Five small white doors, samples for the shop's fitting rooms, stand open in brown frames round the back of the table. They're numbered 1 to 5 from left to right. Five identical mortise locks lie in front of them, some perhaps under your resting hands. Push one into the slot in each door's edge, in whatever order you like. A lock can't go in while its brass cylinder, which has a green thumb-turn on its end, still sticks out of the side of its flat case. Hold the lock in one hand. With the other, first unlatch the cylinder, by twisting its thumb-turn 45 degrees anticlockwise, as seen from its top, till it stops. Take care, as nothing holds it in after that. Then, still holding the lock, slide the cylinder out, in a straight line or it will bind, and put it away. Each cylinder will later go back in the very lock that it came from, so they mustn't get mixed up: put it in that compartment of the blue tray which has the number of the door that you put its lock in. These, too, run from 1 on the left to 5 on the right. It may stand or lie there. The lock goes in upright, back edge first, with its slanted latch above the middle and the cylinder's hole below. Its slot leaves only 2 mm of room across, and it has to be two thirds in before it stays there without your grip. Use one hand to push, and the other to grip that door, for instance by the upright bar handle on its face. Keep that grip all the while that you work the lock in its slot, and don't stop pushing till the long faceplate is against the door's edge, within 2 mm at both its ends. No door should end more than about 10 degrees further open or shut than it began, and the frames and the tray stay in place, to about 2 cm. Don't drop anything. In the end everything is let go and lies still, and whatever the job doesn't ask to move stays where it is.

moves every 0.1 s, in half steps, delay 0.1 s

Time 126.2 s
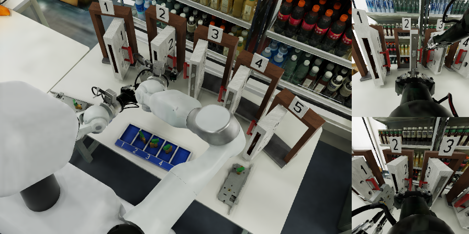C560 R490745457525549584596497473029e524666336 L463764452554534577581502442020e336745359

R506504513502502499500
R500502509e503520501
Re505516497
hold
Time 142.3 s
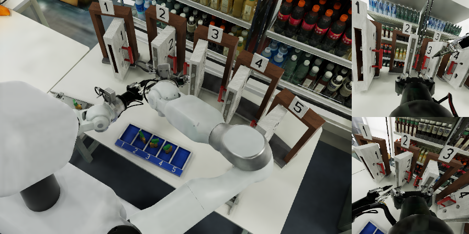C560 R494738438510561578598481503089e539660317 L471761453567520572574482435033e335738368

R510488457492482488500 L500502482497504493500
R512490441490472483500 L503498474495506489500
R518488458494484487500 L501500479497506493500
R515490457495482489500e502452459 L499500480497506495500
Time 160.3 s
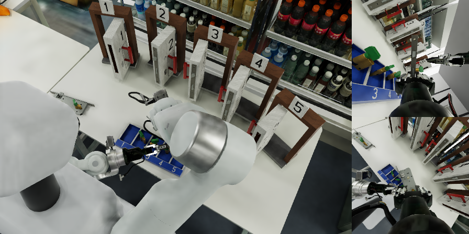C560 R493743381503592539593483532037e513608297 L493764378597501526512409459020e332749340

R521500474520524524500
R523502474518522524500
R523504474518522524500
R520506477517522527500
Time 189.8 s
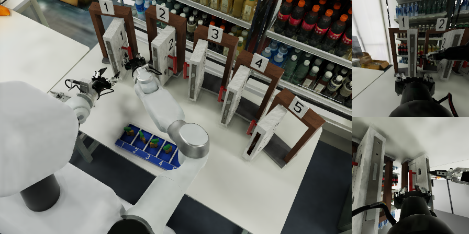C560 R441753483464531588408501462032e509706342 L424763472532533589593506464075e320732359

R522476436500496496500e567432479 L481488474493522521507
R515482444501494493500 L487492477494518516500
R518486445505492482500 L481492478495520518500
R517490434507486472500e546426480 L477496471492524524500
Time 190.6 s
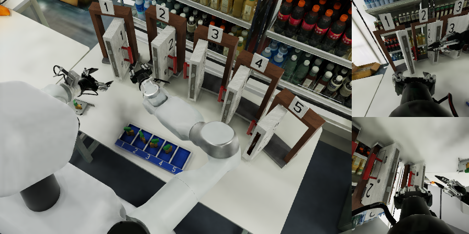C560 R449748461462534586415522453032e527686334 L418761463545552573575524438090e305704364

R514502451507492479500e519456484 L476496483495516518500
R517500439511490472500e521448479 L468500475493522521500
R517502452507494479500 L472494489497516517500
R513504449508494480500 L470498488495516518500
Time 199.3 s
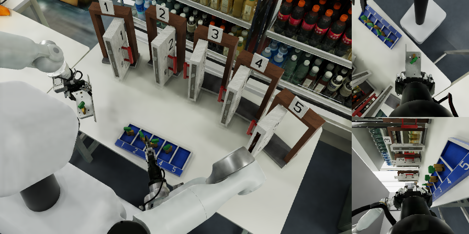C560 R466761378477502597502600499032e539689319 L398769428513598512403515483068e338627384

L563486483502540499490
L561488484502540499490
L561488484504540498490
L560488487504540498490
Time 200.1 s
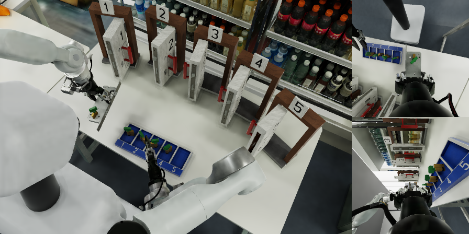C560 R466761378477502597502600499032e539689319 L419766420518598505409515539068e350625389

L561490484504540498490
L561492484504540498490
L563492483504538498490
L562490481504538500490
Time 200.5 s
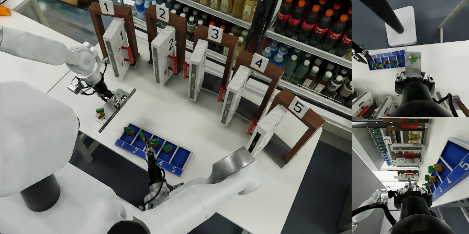C560 R466761378477502597502600499032e539689319 L429765416519598502425514564068e357626392

L564490480504540500490e560486504
L564492480504540500490e566484499
L559492480504540500490
L558492481504538500490
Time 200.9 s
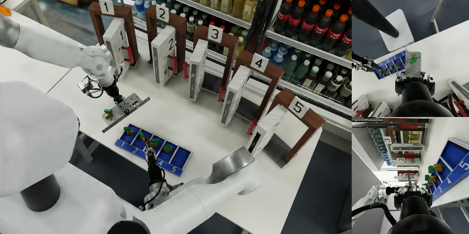C560 R466761378477502597502600499032e539689319 L440764412518598498446511584068e369624393

L561494479505538502490e577482490
L563494479505538502490e591474481
L557492479506538504490
L553492486507538505490
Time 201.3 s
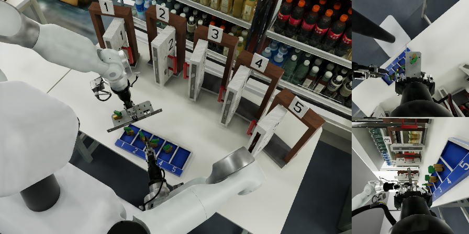C560 R466761378477502597502600499032e539689319 L451764407515599496472508596068e383622392

L558494479506540504490
L561494475504538505490e575492477
L554494474505534506490e576492473
L545494483507530505490
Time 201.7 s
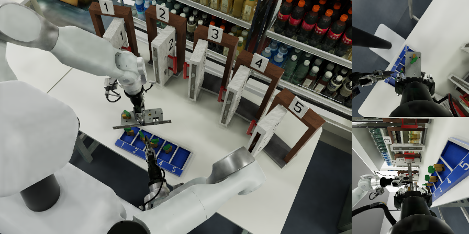C560 R466761378477502597502600499032e539689319 L461764403509599495499505600068e396622389

L535494490504524505490
L529496486503518505490
L525496488504514503490
L522496490504510503490
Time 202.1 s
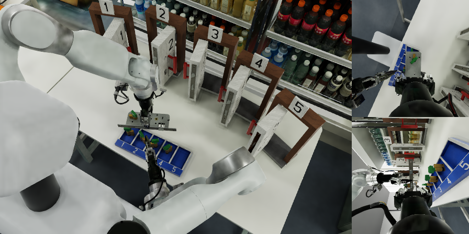C560 R466761378477502597502600499032e539689319 L466764400504600497515503599068e405622386

L516494492504508503490
L516494492502510504490
L517494494501510502490
L520496495503508501490
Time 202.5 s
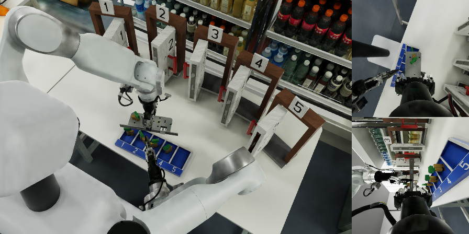C560 R466761378477502597502600499032e539689319 L468764397501600498522502598068e409622384

L513496496
L508496498
L505494502
L504494503
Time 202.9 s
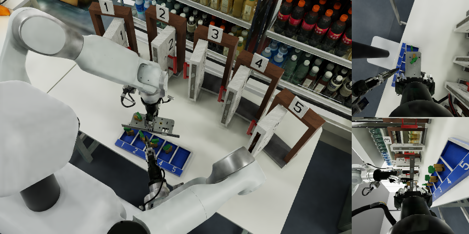C560 R466761378477502597502600499032e539689319 L470764397500600498525502597068e411623384

L504494503e494502505
L504496503
L504498503
hold
hold
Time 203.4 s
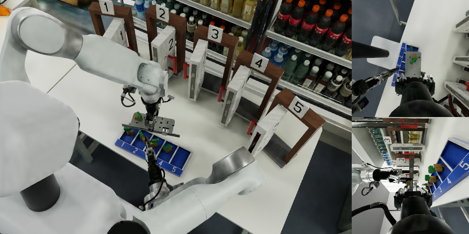C560 R466761378477502597502600499032e539689319 L470763397500600499525501597068e410623384

R489500519
R479502535498498501500
R479500526
R487498524
R488502526e482492527
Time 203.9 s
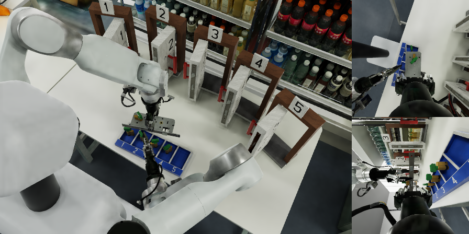C560 R463761383476503597502600498032e537689322 L471763397500600499525501597068e410623384

R488500526e480492527
R488498521
R493498519
R493498517
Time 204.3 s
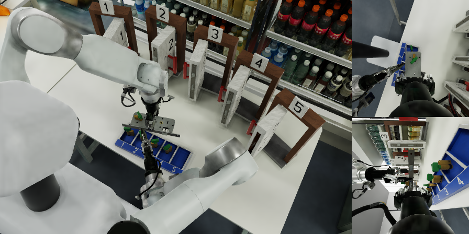C560 R462761387476503597502600498032e534688325 L471763397500600499525501597068e410623384

R494500514
R494500514
R494500516
R495498513
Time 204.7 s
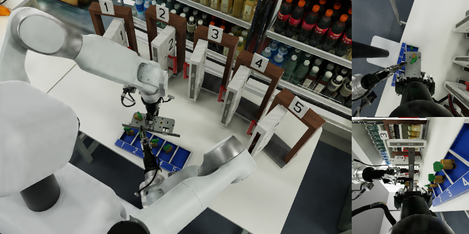C560 R461761390476503597502600498032e534688327 L471763397500600499525501597068e410623384

R497498508498500501467
R497500504498500501467
R496500502498498501478
R496500500498498501481
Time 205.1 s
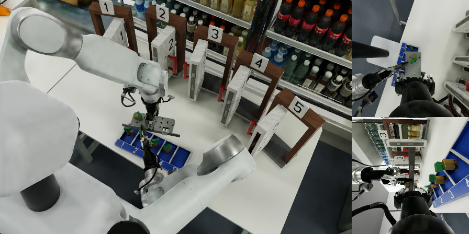C560 R461761391476503597502600497020e533688327 L470763397500600499525501597068e410623384

R496500500500500500480
R496500500500500500480
hold
hold
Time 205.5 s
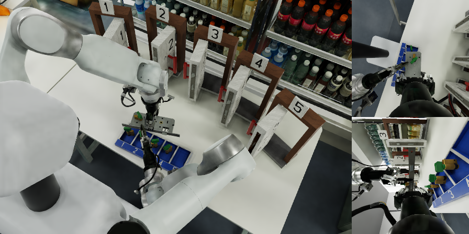C560 R461761392476503597502600497020e533687327 L470763397500600499525501597068e410623384

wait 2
L502500499500502500517
L502500499500502500517
L502500499500500500515
R503492501 L496502500501500502505
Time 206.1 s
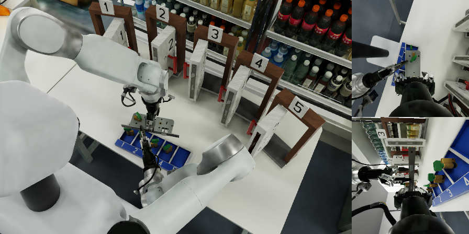C560 R460762391476505597502600496020e533687328 L471763397501600499525501597081e410623384

R503492501 L496502502
R503494501
R503496501
hold
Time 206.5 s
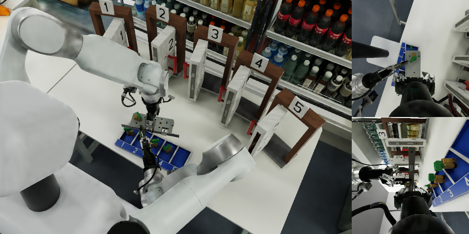C560 R460761391476504597502600497020e533687327 L471763397500600499525501597083e410622384

hold
L498462501
L500422500
L504424505497514493500
L502450504489528487500
L487470502487530486500
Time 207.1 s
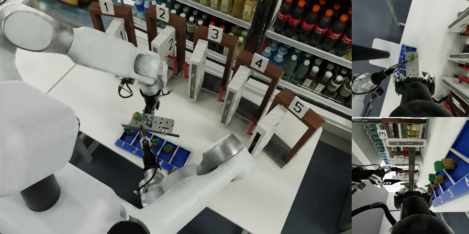C560 R460761391476504597502600497020e533687327 L471752397502600497533503594083e405617381

L483474506489530486500
L478478506489532486460
L476480509490532483460
L474484510490532483463e425518534
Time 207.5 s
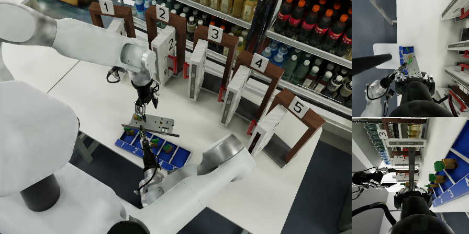C560 R460761391476504597502600497020e533687327 L468747399511599487555505583064e394616385

L473484509490532483482e425524534
L479490501490532480493
L476492505493532481500
L469496506491530482500
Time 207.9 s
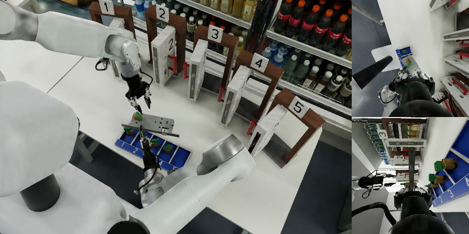C560 R460761391476504597502600497020e533687327 L464744401519596478574501567037e381620390

L470498508492530479500
L474516506495520485500
L479526499497508493500
L485528492496506495500
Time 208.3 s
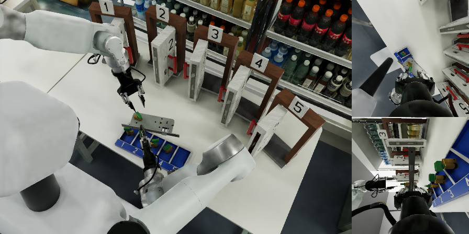C560 R460761391476504597502600497020e533687327 L459745403525592471585493553037e372623393

L491518495496504497500
L498518496
L505516496
L504516494
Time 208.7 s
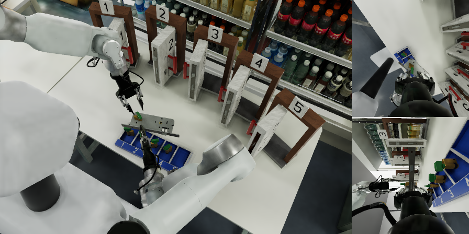C560 R460761391476504597502600497020e533687327 L458749402526591469586493551037e371626394

L503516492
L505516491
L503514492
L502510495500500500487
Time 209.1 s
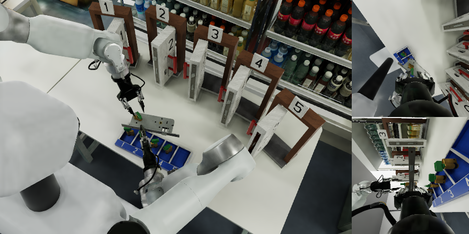C560 R460761391476504597502600497020e533687327 L459752402526591469586493551037e372626395

L500504496500500500487
L500502496500502500491
hold
hold
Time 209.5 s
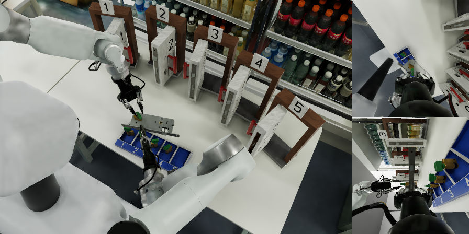C560 R460761391476504597502600497020e533687327 L459752401526592469586492551025e373627395

hold
hold
L501502497498500501475
L501500497498500501475
L500500500500500500485
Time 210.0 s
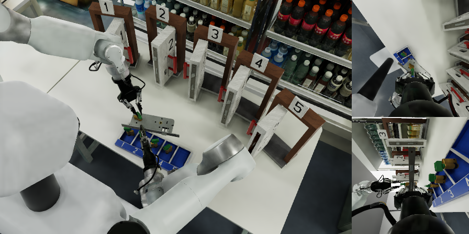C560 R460761391476504597502600497020e533687327 L459753401526592469586493550012e373627395

L501500502500500500492
L501498502500500500492
L501498502500500500492
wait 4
L502500504497484499492
L502500504493468499492
L500500504493462499492
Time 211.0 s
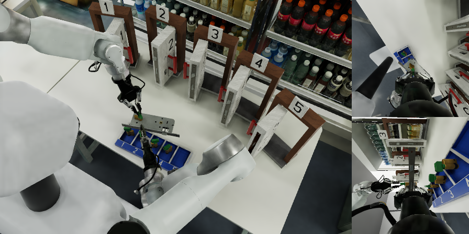C560 R460761391476503597502600497020e533687327 L459753401528591469582494557009e372627395

L499500503493462499492
L499500503493462499492
L497500504492462497492
L496500502492462497492
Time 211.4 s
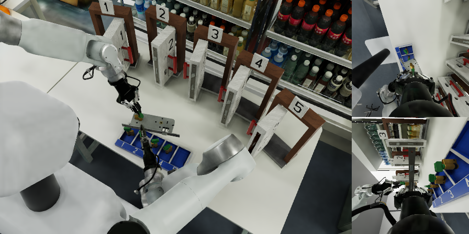C560 R460761391476504597502600497020e533687327 L459753401536589473563498578009e366627395

L496498502494462496492
L498496501496464497492
L498498501496462497492
L500498500497462499492
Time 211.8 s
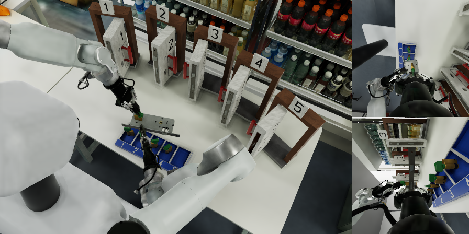C560 R460761391476503597502600497020e533687327 L458753402544588481539500592009e359628394

L500498500500462500492
L500490500502480499492
L499484498
L502480499
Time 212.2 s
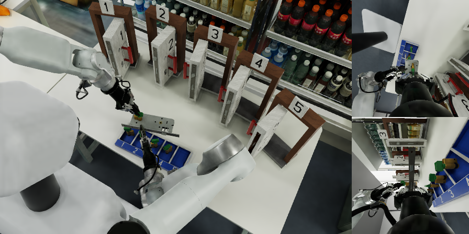C560 R460761391476503597502600497020e533687327 L458753401547588489520501598009e354628393

L503484501
L503484501
L503482501499502498492
L503480501
